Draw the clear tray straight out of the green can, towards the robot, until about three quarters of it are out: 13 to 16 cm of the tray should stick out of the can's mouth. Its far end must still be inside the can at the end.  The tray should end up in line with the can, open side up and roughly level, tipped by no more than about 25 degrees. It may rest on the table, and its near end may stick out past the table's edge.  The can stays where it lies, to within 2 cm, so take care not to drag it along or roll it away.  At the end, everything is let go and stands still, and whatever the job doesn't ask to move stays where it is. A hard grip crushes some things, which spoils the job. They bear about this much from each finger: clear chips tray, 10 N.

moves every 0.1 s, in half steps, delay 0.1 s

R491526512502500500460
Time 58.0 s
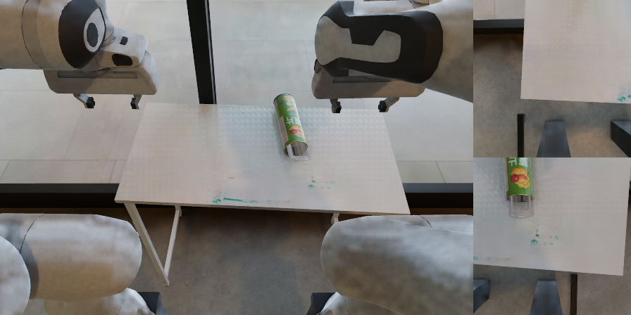C551 R562626380501600500600499500079e562539266 L439623381498600501600502499078e437540265

R481552523504498500460
R473574531504498502460
R468592534502498502460
R464600534500498502482
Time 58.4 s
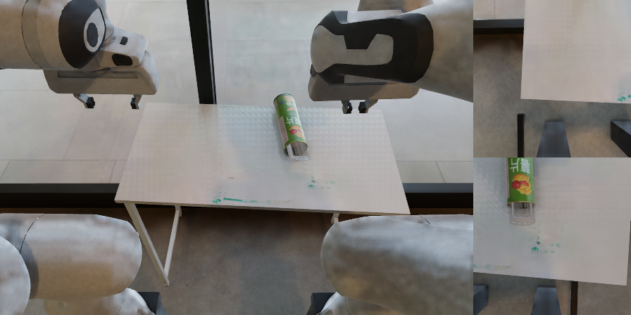C551 R560632384501600503600499502000e562537271 L439623381498600501600502499078e437540265

R464598534500500502500
R464598534502500502500
R464598534
R465596532502500504500
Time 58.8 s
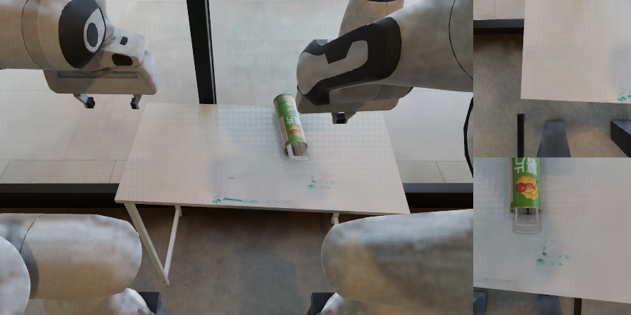C551 R556645389501600505600499504000e562534285 L439623381498600501600502499078e437540265

R465598532502500504500
R465600532502500504500
R467598530502500502500
R465600530502500502500
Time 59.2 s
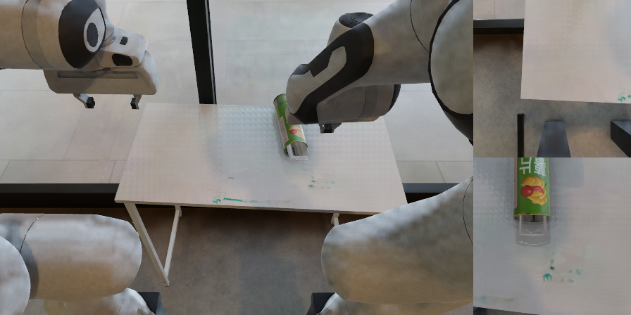C551 R552658394500600508600500505000e561533301 L439623381498600501600502499078e437540265

R465598532502500502500
R468594534502500502500
R475572527
R479564525502500502500
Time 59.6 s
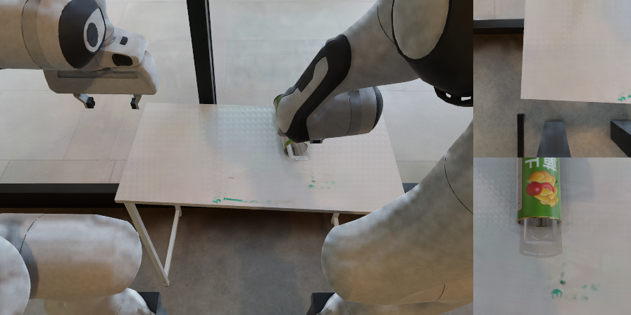C551 R548670397499600510600501506000e559535316 L439623381498600501600502499078e437540265

R483556521
R483550519
R483546515
R485540513
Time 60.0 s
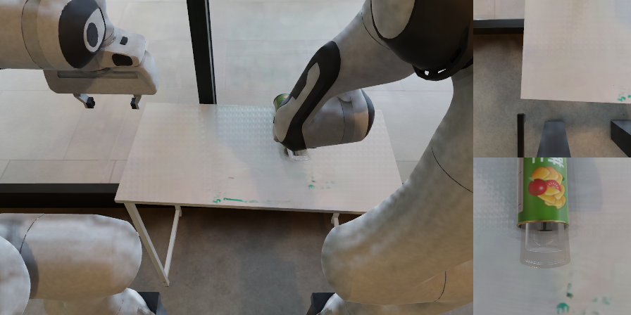C551 R546676399498599511600501506000e559537325 L439623381498600501600502499078e437540265

R487534513502500500500
R490530510
R492530510
R494528508
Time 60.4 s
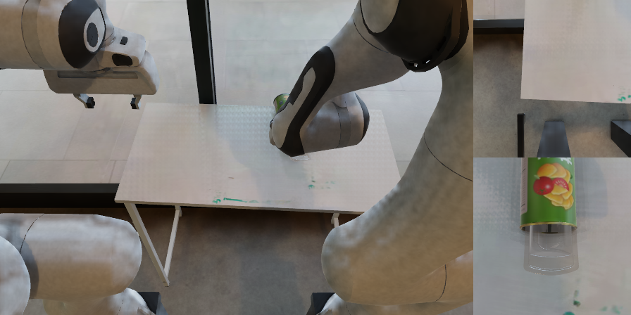C551 R545680400498599511600502506000e558539330 L439623381498600501600502499078e437540265

R494526508
R496522508
R498516506
R498512504
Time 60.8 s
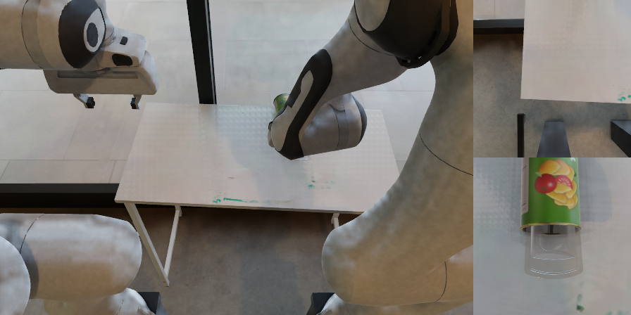C551 R544682401498599511600502506000e557540333 L439623381498600501600502499078e437540265

R500510504
R500508504
R500508502
R498508502
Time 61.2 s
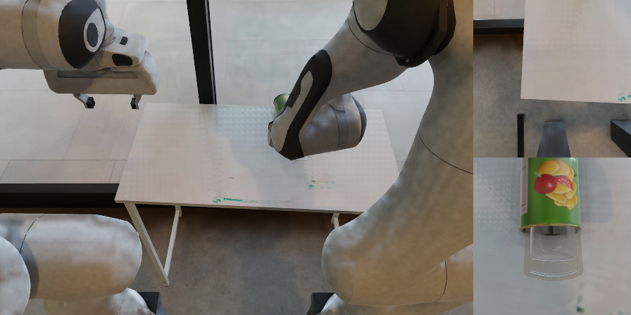C551 R544682401498599511600501506000e557541334 L439623381498600501600502499078e437540265

R498506502
R498504502
hold
hold
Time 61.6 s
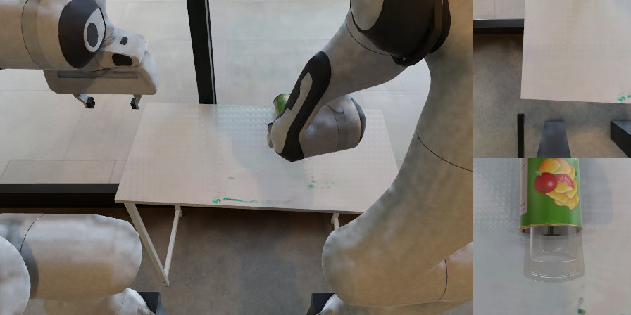C551 R544683401498599511600501506000e557541335 L439623381498600501600502499078e437540265

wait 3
R500506508500496500500
R501512518
R500524538
R499536556
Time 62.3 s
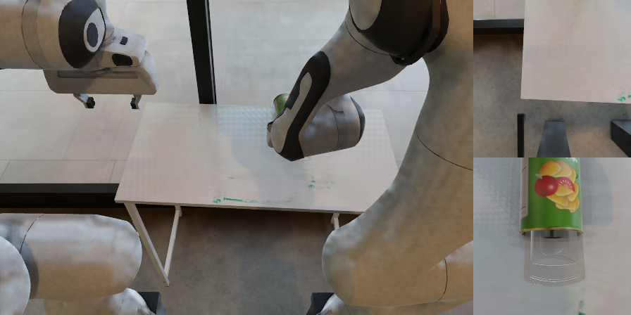C551 R544684403498599512600501506000e557542337 L439623381498600501600502499078e437540265

R499546564
R501554568
R501558560
R501558554
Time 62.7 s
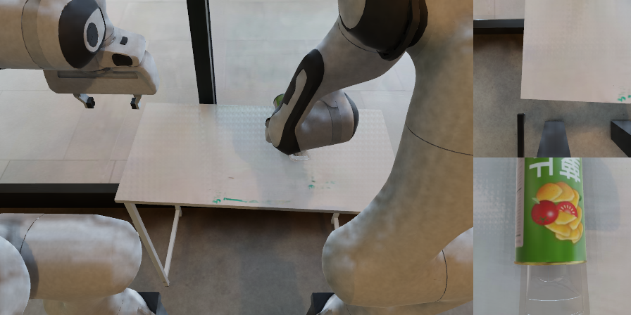C551 R543689412498599512600501506000e556547344 L439623381498600501600502499078e437540265

R500556540
R499554530
R499550518
R500548510
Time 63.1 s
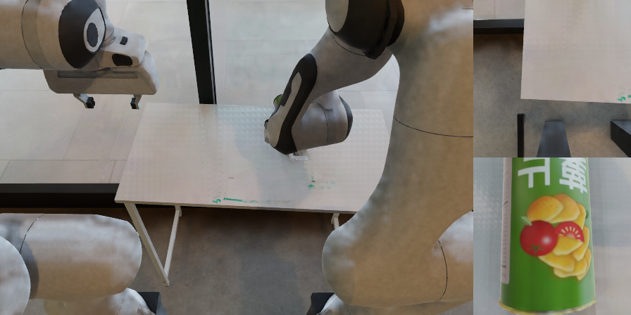C551 R543697416498599511600501506000e555553352 L439623381498600501600502499078e437540265

R500542506
R500536504
R500522506
R500512506
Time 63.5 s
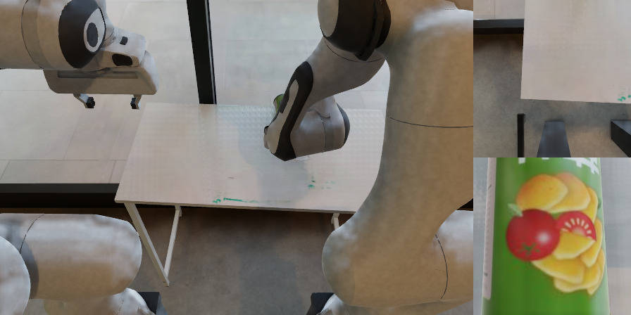C551 R543702416498599511600501506000e555557356 L439623381498600501600502499078e437540265

R500502502
R502496496
R501494486
R503492476
R504492458
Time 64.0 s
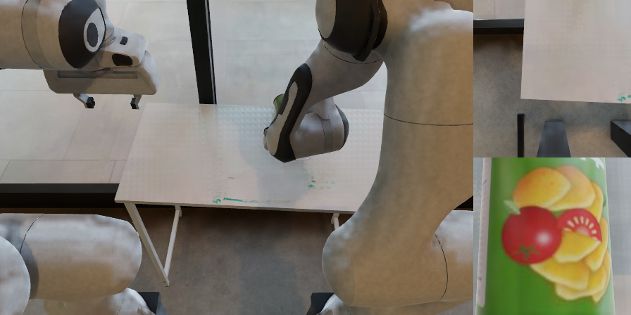C551 R543703416498599511600501506000e554558357 L439623381498600501600502499078e437540265

R505490442
R508486426
R508482416
R510478413
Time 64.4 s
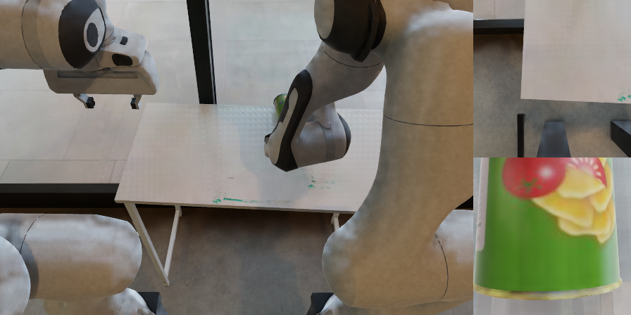C551 R544704409498599511600501507000e554557356 L439623381498600501600502499078e437540265

R508478418
R509476428
R505478448
R506478458
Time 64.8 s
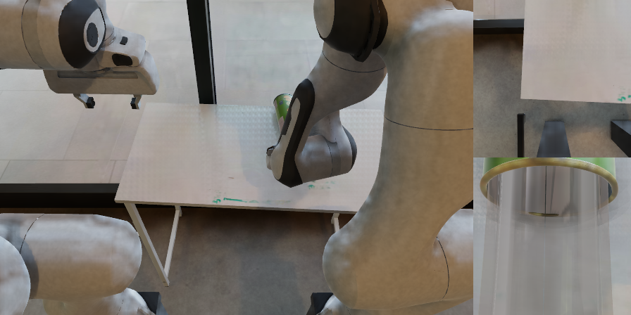C551 R545704399498599511600501508000e553555354 L439623381498600501600502499078e437540265

R504480464
R504482464
R504482466
R504482466
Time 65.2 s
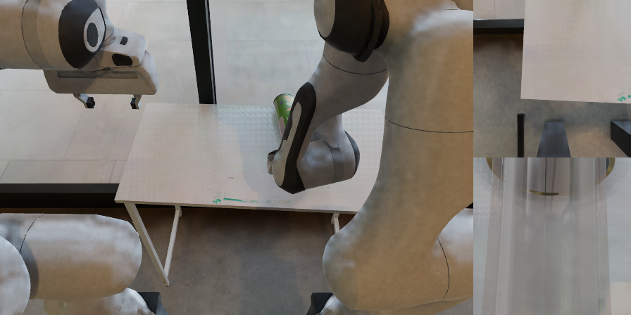C551 R545704395498599511600501508000e553554353 L439623381498600501600502499078e437540265

R504482468
R504482468
R505484472
R503484478
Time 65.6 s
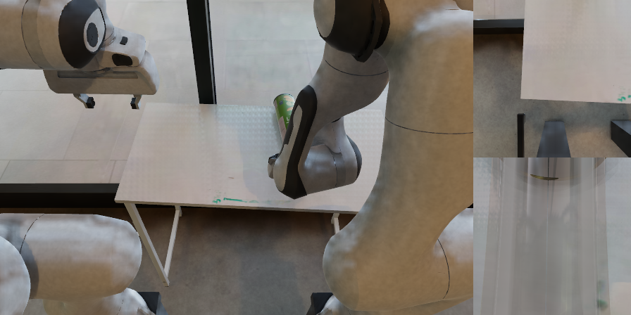C551 R545704392498599511600501508000e553554353 L439623381498600501600502499078e437540265

R503484484
R501484488
R502484490
R502484490
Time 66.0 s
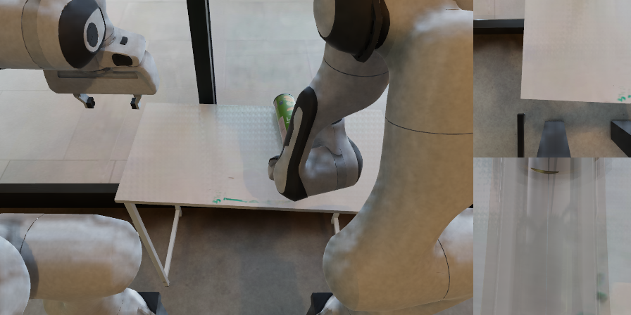C551 R545703392498599511600501508000e552553352 L439623381498600501600502499078e437540265

R502486490
R502488492
R502494496
hold
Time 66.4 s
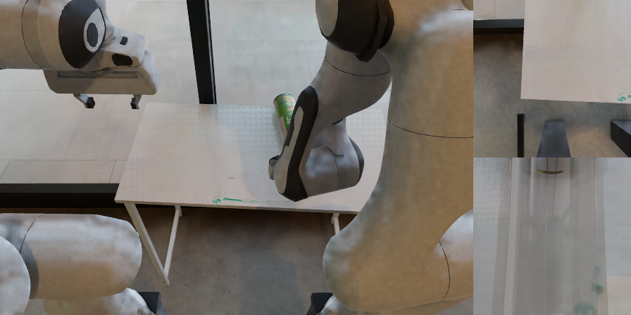C551 R545701390498599512600501507000e553552351 L439623381498600501600502499078e437540265

hold
hold
R500504502
R500504502
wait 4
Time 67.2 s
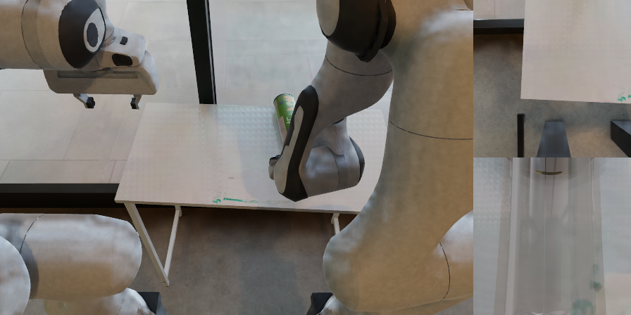C551 R545701390498599512600501507000e553552350 L439623381498600501600502499078e437540265

hold
R500478504
R500452506
R500410508496500498500
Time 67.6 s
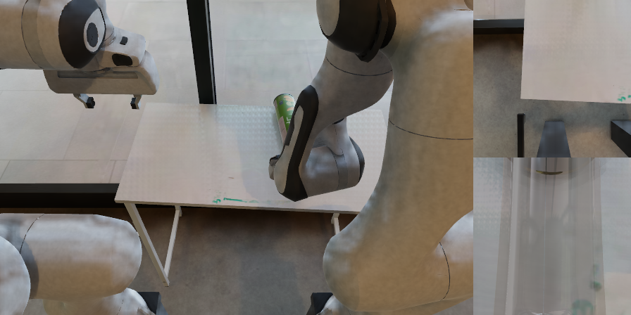C551 R546700390498599511600501508000e553549347 L439623381498600501600502499078e437540265

R500372506492500498500
R500344498490500498500
R501328488488500499500
R507332476488500499540
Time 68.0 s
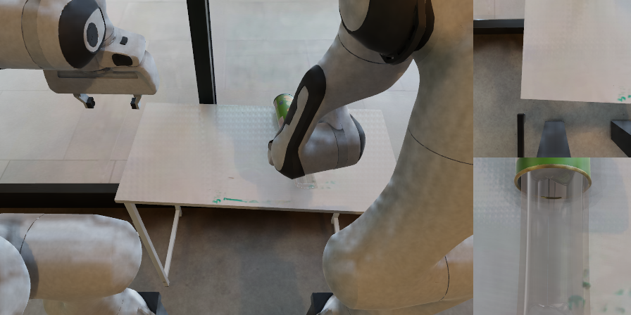C551 R544684393499600505600501507000e556541332 L439623381498600501600502499078e437540265

R510342467488498497540
R511390469492498498540
R511436473498500498540
R511474477500500498532
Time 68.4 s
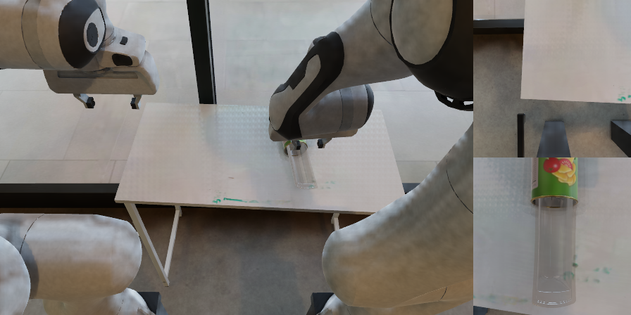C551 R544665392499600501600501508058e559534312 L439623381498600501600502499078e437540265

R511496481498500498519
R509502486
R510500490
R508498494
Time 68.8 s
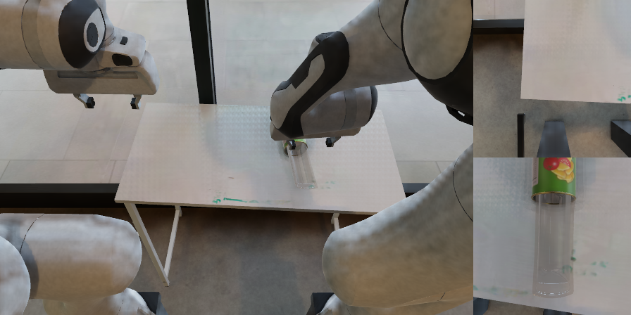C551 R545665390500600500600500508078e559533308 L439623381498600501600502499078e437540265

R506496496
R502496498
R502496498
R500496500
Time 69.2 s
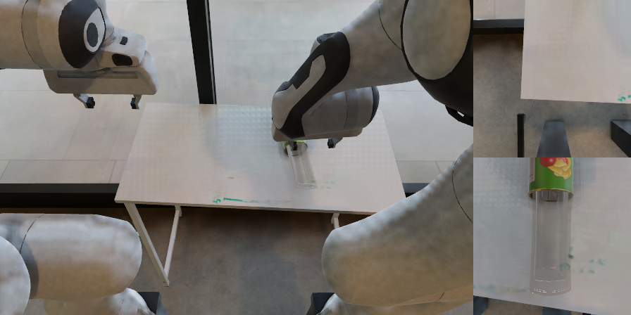C551 R546665389500600499600500508078e559533307 L439623381498600501600502499078e437540265

hold
hold
hold
hold
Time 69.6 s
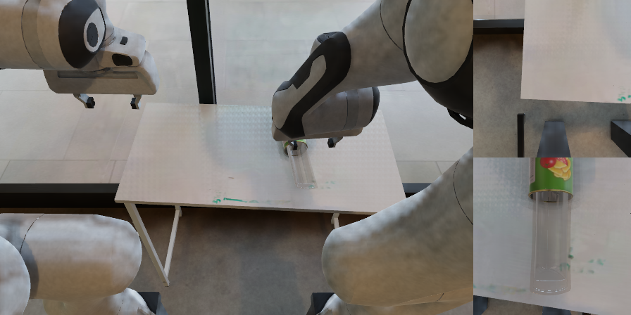C551 R546664389500600500600500508078e559533307 L439623381498600501600502499078e437540265

hold
hold
hold
hold
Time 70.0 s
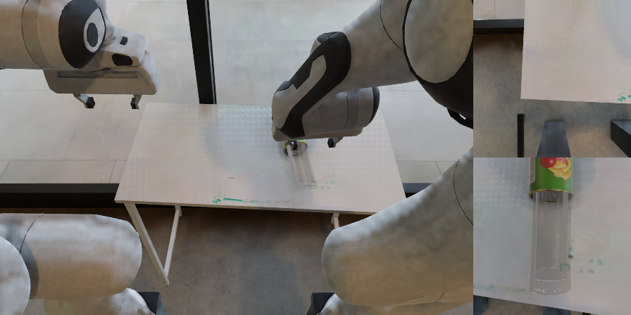C551 R546664389500600500600500508078e559533307 L439623381498600501600502499078e437540265

hold
hold
hold
hold
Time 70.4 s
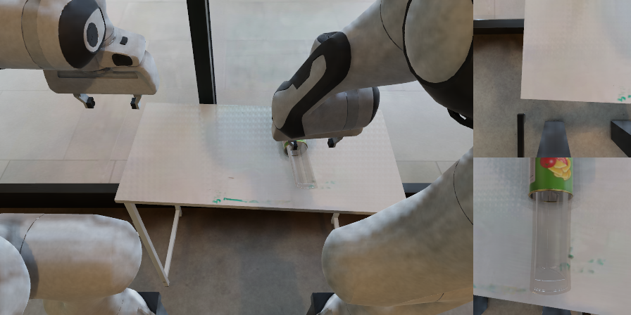C551 R546664389500600500600500508078e559533307 L439623381498600501600502499078e437540265

hold
hold
hold
hold
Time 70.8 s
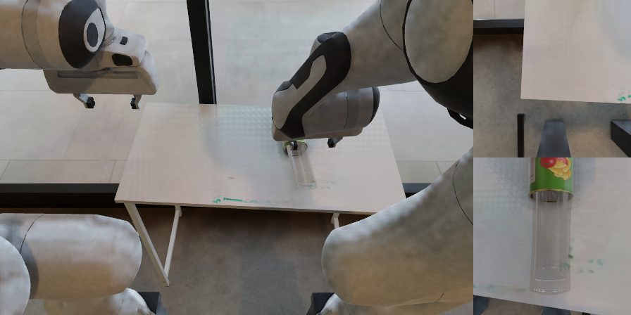C551 R546664389500600500600500508078e559533307 L439623381498600501600502499078e437540265

done
